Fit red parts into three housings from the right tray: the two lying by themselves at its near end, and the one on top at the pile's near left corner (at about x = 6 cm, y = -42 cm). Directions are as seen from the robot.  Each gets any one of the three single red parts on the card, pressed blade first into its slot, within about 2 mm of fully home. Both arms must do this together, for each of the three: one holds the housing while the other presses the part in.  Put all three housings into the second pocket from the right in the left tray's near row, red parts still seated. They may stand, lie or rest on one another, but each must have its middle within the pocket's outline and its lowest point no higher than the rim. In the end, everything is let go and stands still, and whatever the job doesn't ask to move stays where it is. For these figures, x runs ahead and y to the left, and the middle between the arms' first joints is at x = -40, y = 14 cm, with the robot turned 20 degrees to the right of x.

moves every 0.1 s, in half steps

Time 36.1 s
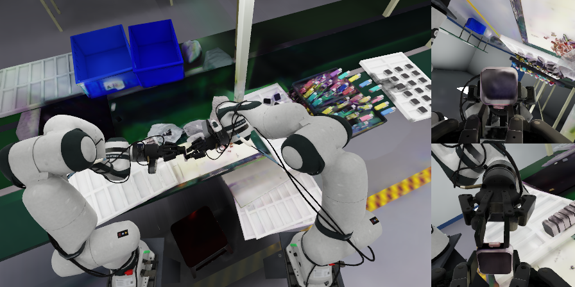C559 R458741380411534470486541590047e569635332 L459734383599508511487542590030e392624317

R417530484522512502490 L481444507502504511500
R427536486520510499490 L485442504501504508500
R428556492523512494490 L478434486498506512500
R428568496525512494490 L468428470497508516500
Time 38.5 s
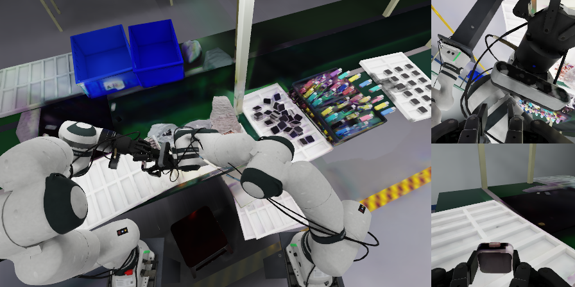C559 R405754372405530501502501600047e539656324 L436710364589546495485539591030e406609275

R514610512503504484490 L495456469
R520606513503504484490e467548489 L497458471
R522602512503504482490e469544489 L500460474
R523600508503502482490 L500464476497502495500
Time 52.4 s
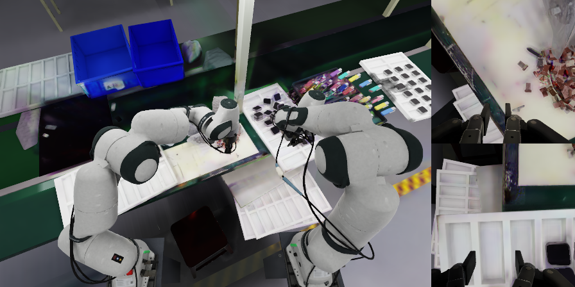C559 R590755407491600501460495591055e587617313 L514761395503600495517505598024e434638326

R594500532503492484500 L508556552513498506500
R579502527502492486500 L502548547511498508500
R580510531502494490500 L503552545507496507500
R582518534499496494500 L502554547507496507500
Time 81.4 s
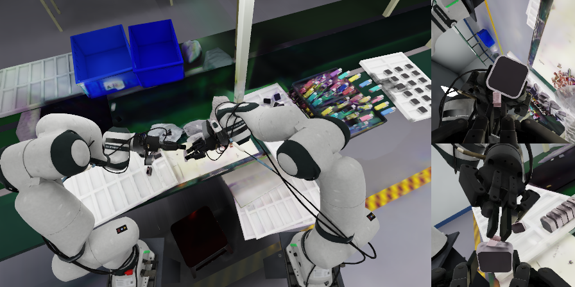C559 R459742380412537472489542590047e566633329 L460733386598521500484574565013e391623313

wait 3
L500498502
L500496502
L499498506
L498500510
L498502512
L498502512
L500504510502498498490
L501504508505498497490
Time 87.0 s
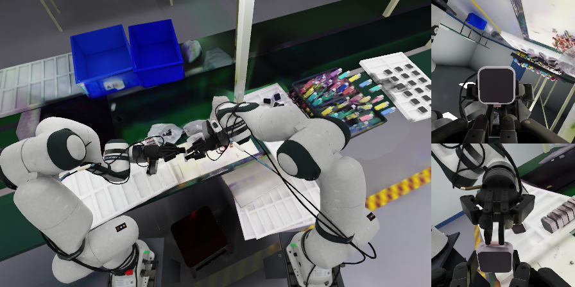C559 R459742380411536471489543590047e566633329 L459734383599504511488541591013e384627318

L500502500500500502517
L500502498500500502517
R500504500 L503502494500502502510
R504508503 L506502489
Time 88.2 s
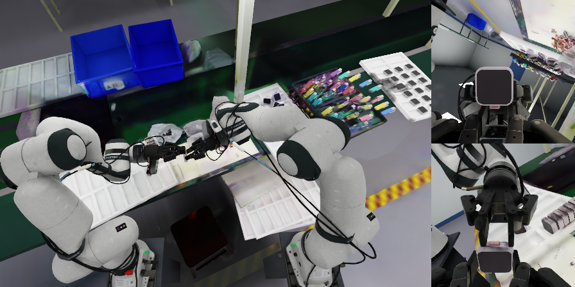C559 R458742380411537472489541590047e565633328 L460734383599504511489540591030e385627317

R425534474524510502490 L479432505498504512500
R410544457528510503490 L465420492495506515500
R407552448528508501490 L453414478495506519500
R411558449528508501490 L445414465494506521500
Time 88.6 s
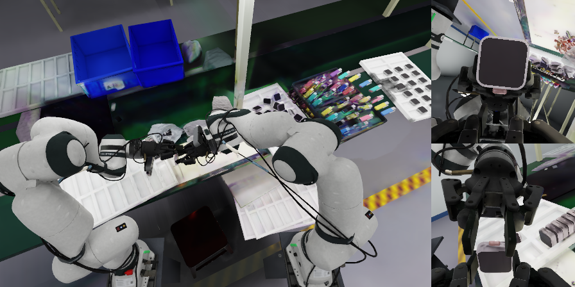C559 R446745376409538483494529595047e561634326 L457729381599513505490539591030e389621310

R412558455530508501490 L436414455494504521500
R413558461530508501490 L433412449494504521500
R415558464530508501490 L433414449493504519500
R414564466530510501490 L436414447493504519500
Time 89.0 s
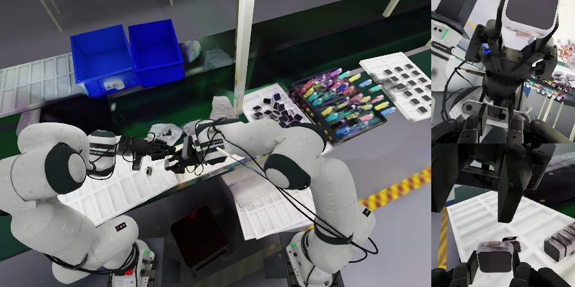C559 R434750370408538494500515599047e554638324 L450721374597525500490539592030e397614297

R414568468531510499490 L438416447493504519500
R420570471529508499490 L441420450493502519500
R439560478523506498490 L454432462494500513500
R450560486514502498490e441548478 L461438467494500511500
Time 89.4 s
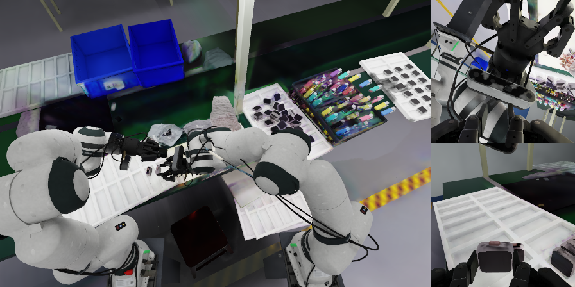C559 R424756366407538503504504600047e546643322 L443715367593535496490539592030e404610285

R461558494511500498490e443546474 L466444470495500507500
R466556496507500497490 L468446474493500507500
R467548491 L469448479493498505500
R471544489 L472452483493498503500
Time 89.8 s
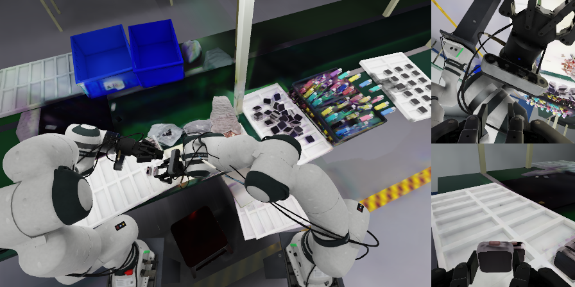C559 R419761366408539504505501600047e540648320 L440711363591540493490539592030e407609279

R477540492e461534475 L476454486494496501500
R479538492e460532471 L478458486494496501500
R480536489 L478458486494496501500
R479534482 L478458486494496501500
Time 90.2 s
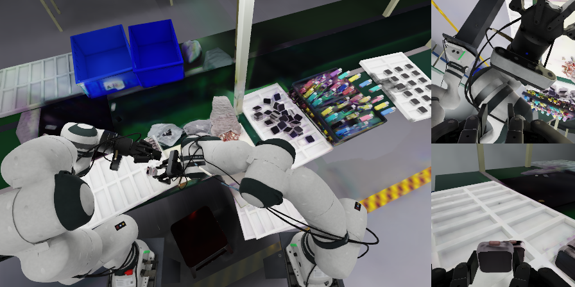C559 R417764367408539505506500600047e537651317 L438710361590543492489539592030e409609276

R480532485 L480458489
R488530488e475524480 L483462491496496499500
R491526490e479520482 L487466494496496497500
R494524489 L488468496494496497500
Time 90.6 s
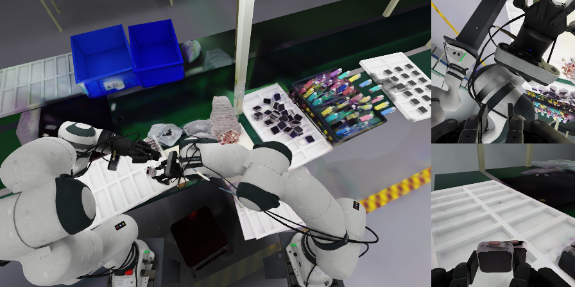C559 R416766367408539505506500600047e535652316 L437709360589545492489538592030e410609275

R494520487 L488470498495496495500
R496518487 L488470498495496495500
R498518489 L490472500496496497500
R498518489 L491480503
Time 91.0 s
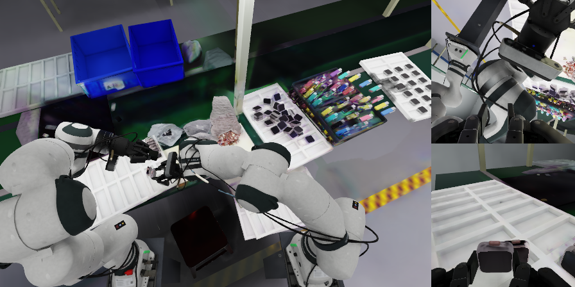C559 R415767366408539505505500600047e534653315 L436706360590543493488540591030e411609274

R499514492 L497486506
R499508496 L499494504
hold
R500496502
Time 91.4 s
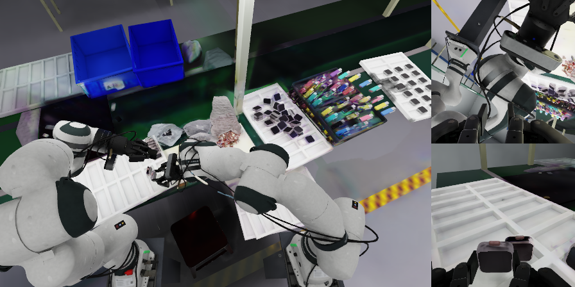C559 R415769365408539504505500600047e533654314 L436704360590543493488540591030e412609273

R500496502
hold
hold
hold
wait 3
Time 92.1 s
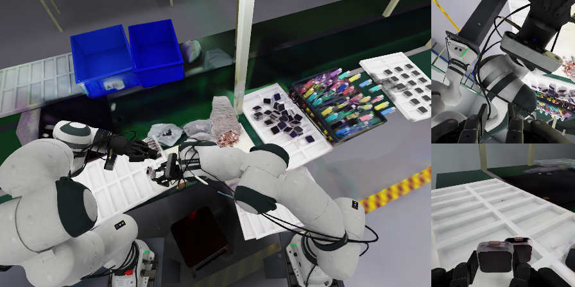C559 R415768365408539504505500600047e533654314 L436704360590543493488541591030e412609273

hold
hold
hold
hold
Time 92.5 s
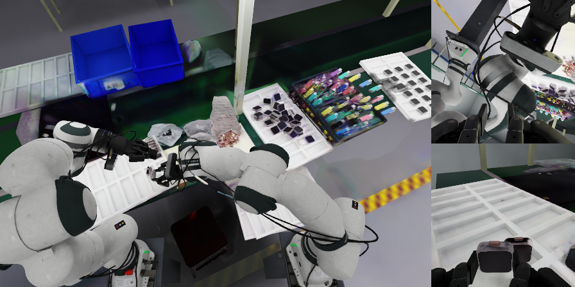C559 R415768365408539504505500600047e533655314 L436705360590543493488541590030e411609273

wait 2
R496508499
R490516498
R488522500
R486522500e478524484
R486524502e477526480
R486524502
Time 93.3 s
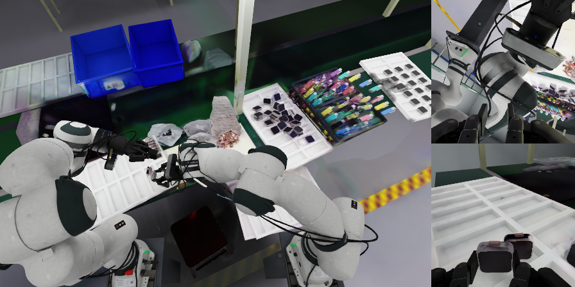C559 R415771365408539504505501600047e531656313 L436705360590543493488541590030e411609273

R486524500
R488526502
R489524506e478530484
R490518509e480526485
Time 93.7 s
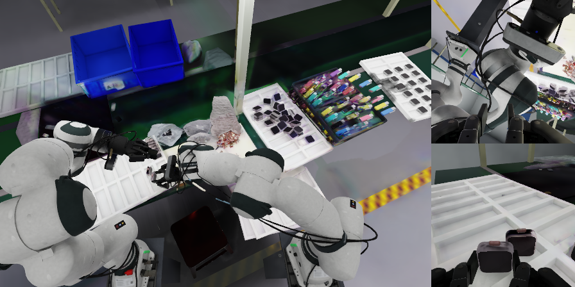C559 R414773365408539504505501600047e530658312 L436705360590543493488541591030e411609273

R491514505
R490510500
R490506500
R491504505
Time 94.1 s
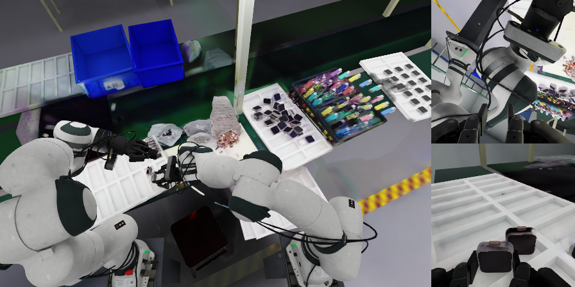C559 R414774364408539504505501600047e528659310 L436705360590543493488541591030e411609273

R491504505
R493506503
R494506501
R496506499
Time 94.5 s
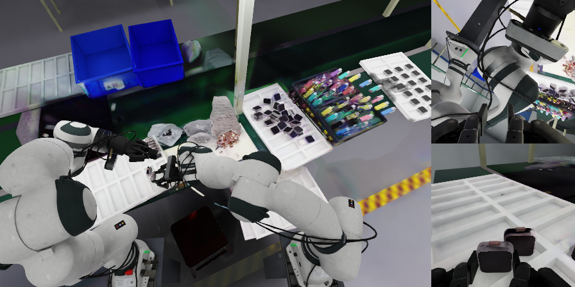C559 R413774365408539504505500600047e528660310 L436705360590543493488541591030e411609273

hold
hold
hold
hold
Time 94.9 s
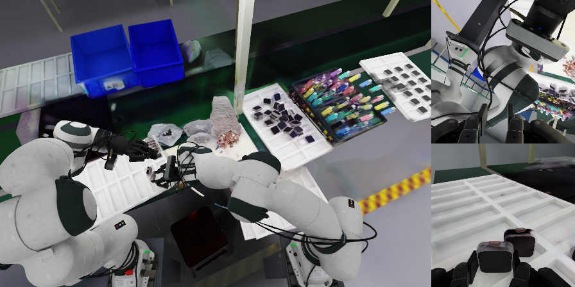C559 R413775365408538504505500600047e528660310 L436705360590543493488541591030e411609273

R502502498500500500514
R502502498500500500511
R502502498500500500511
R502500500500500500506
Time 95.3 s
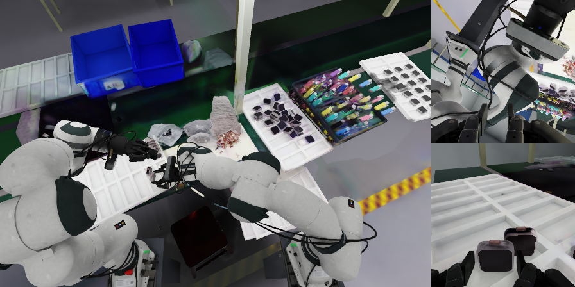C559 R413775365408539504505501600058e528660310 L436705360590543493488541591030e411609273

R502498500
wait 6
R527484498 L509508506499504504500
R553468499 L521516509499510508500
R578454495 L528522513496514513500
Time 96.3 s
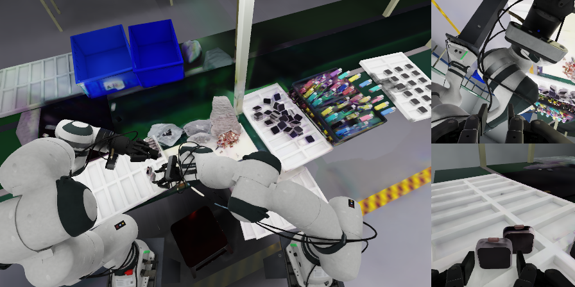C559 R414775365408538504505501600058e528660310 L437706360589544492488540591030e411609273

R574452492 L524518512496512512500
R579438487e536416476 L526518516494512511500
R582428483e541412470 L525520518492512511500
R590422480 L527524521492514513500
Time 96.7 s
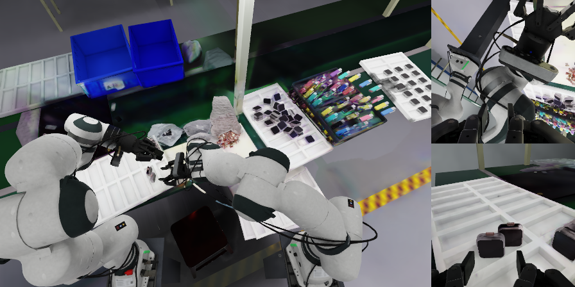C559 R424769367408538506506500600058e532651309 L441709361585551485493539592030e411609275

R575436476 L523518520492510511500
R579438475496494497500 L523518522492510511500
R585440475492492497500 L525520522492512513500
R595438479488492496500 L527522523491514515500
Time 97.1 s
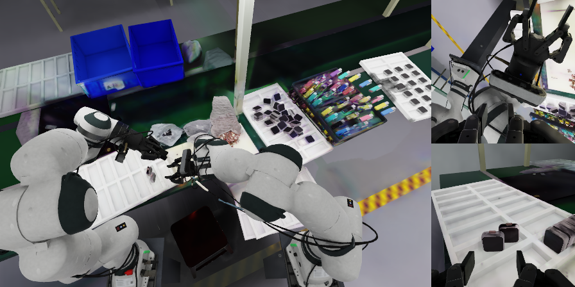C559 R434762367408539504505501600058e537642307 L445712363580557479496539592030e410609278

R578444482488494496500e553434486 L523518520492510511500
R583450489487494496500e554438493 L525518522492510511500
R588458492485494495500 L525520522494510511500
R598464494483494493500 L529524523496512513500
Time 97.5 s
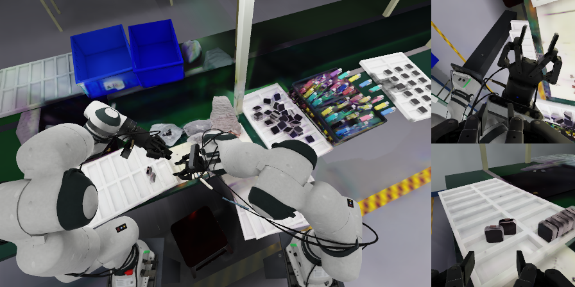C559 R445757368409542501504507600058e543636306 L449715365574562474500539592030e410610282

R580468493487494496500 L525518520494510511500
R583472499487494496500 L527518521494510511500
R586476504485494493500 L527520521496510513500
R596480508483494491500 L529524523496512513500
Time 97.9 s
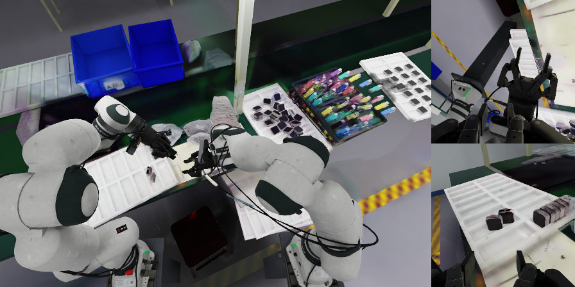C559 R457756371411545496502513599058e548632308 L452719366568567470504538592030e409610285

R578480505487496494500 L525518520496508512500
R578482507487498494500 L527520521496508512500
R582484507485496493500 L527522523496508512500
R591486511483496491500 L529524523498510514500
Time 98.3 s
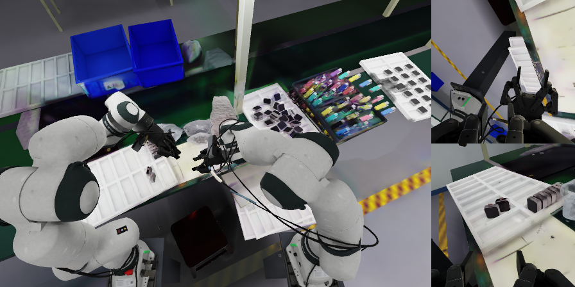C559 R469756374413549493502519598058e552630310 L456722368562571467508537593030e408611288

R574484508485496491500 L525518520496508512500
R577482511485498491500 L527520521496508512500
R579484511486498490500 L527522523498510512500
R589486513484498487500 L531524523500510512500
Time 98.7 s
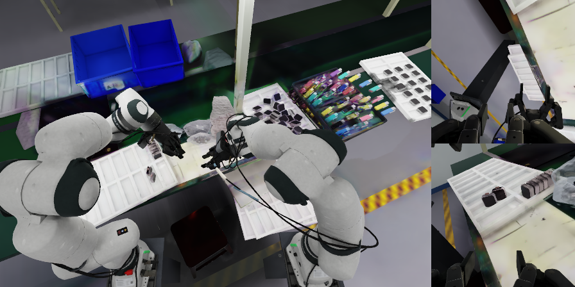C559 R480756378416553489504525597058e555628312 L460725370555576464512535593030e408612292

R571484510487500490500 L525520520498508510500
R575484510486500488500e547476510 L527520521498508510500
R579484511486500486500e547476510 L527522521498508512500
R589484515485502483500 L531526523500510512500
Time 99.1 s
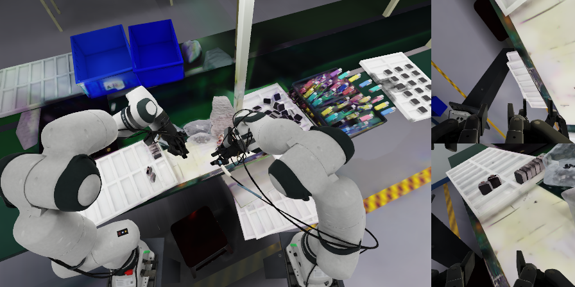C559 R492757381420559486506531595058e559627314 L464728372548580463516534593030e408613296

R571482514488502488500 L527520521498506510500
R573484514488502488500 L529522521500506510500
R577486513486502486500 L527522523500508510500
R588488517483504481500 L531526523502510512500
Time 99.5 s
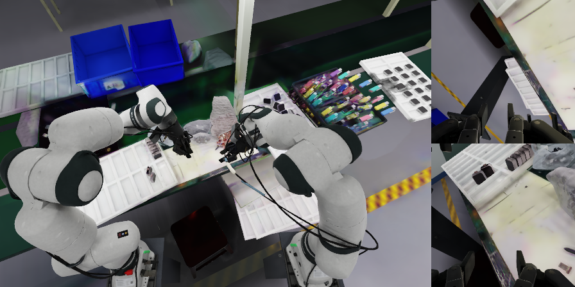C559 R501757385424563484510535593058e562626315 L467730373542583462520532593030e408614299

R571484514486502486500 L527520521500506510500
R570482518486504484500 L529522521501506508500
R573484522486504484500 L527524521503508509500
R583486528485506479500 L529528523504510511500
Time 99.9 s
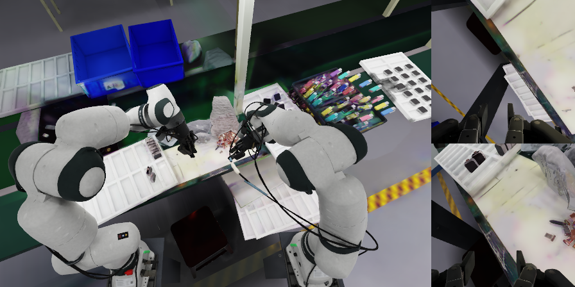C559 R515757388431570481517541590058e565625316 L471734376534587463526529592030e408616304

R565484523488504484500 L525522518503506509500
R569486525489506482500 L529522519503506509500
R575488526487506480500 L527524521503506509500
R584490530486508475500e526496512 L529526523504508511500
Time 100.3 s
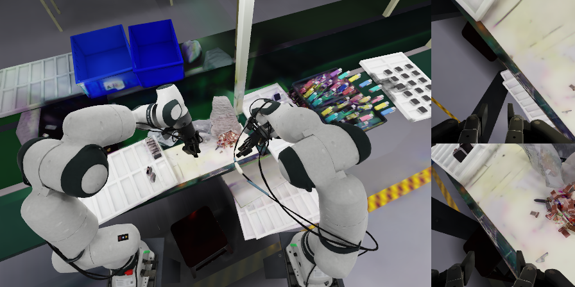C559 R526757391437575480525544586058e566625317 L475737377528589465531526591030e409618307

R566490527489506482500e524496512 L525522520503506509500
R570490530489508480500 L527524521503506509500
R574490530487508478500 L527526521503506509500
R584492534486510473500 L529530523505508509500
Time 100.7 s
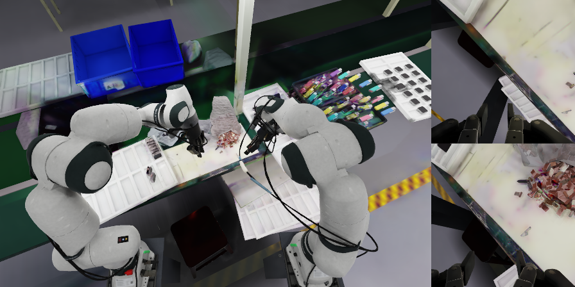C559 R537757395445580478534546582058e568625319 L479739379522592467536524590030e411620311

R566492529489508478500 L523526520503504509500
R570496532488510476500 L523526522505506507500
R578500533488510474500 L522528524507506509500
R589504537487512469500 L524532526509508510500
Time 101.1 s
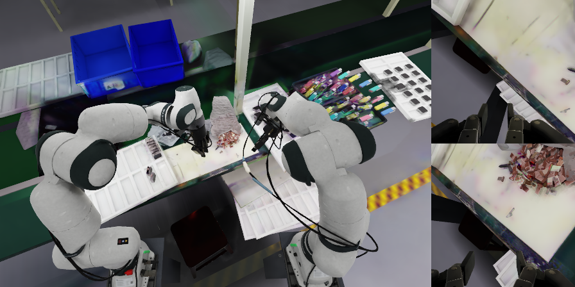C559 R547757398451584477542546578058e569625320 L483742381517594470541521589030e412621314

R568502531490508476500 L519526521505504507500
R571502534488510474500e504514525 L521528522505506507500
R577502535488512472500e504516527 L518532525507506507500
R585502538487514467500 L520534528509508510500
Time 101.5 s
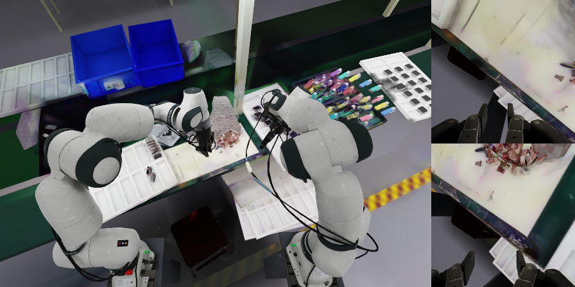C559 R559758402462589475554543572058e569627323 L487745383512596475548517586030e415624317

R591500541487516467500 L523538530509510510500
R596502542488516464500 L525542531509512508500
R591502541489516466500 L523540530509510508500
R592502542490518464500 L521544532511510506500
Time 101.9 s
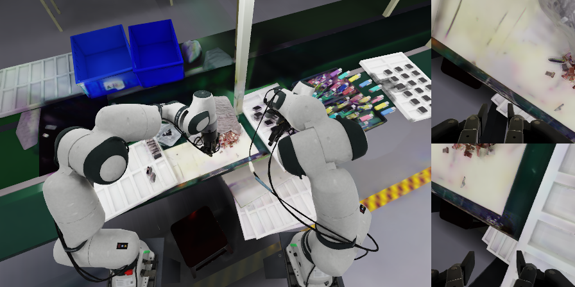C559 R572758406473593474566537565058e568630326 L492750386507598480556513582030e418626320

R594502542488518462500 L519546533511510506500
R589502539490516464500 L515542533511510506500
R591502541490518464500e497536540 L515544535511510506500
R594504542490520462500e499540542 L514546537511512506500
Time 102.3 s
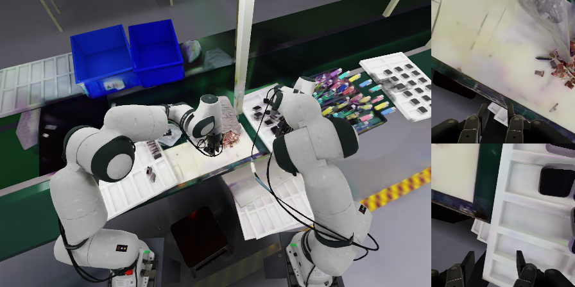C559 R585759410486595471578528556058e566634330 L496755389504599487563508577030e420629322

R587502539489518466500 L513544534511510506500
R589502541492520464500 L513548534511512506500
R591500541492520462500 L510552536512514504500
R583500538492518464500 L506546535510512504500
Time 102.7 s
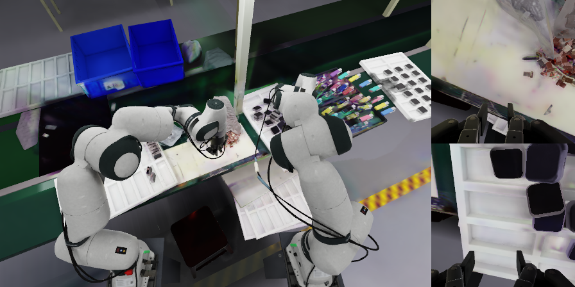C559 R598759414498595469587517547058e565639334 L499760392501600494570503572030e423632325

R585502540492518462500 L506552537510512502500
R591504541492520460500 L505556543510512502500
R581504538494518465500e505552543 L501552541508510501500
R585510540494512473500e522550548 L501556541504506503500
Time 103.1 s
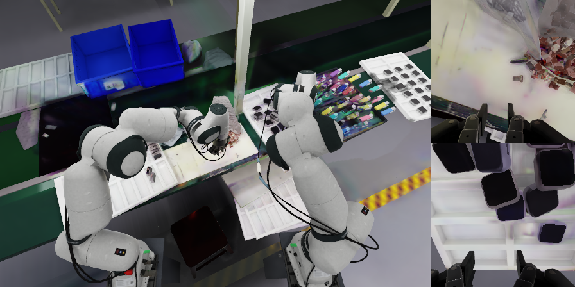C559 R608760418509594467592505539058e564645339 L501765395501600499574500567030e425635327

R586516545495506483500 L501560543
R588520547497504491500 L500562547
R572518540 L499554542
R557524538 L498552538
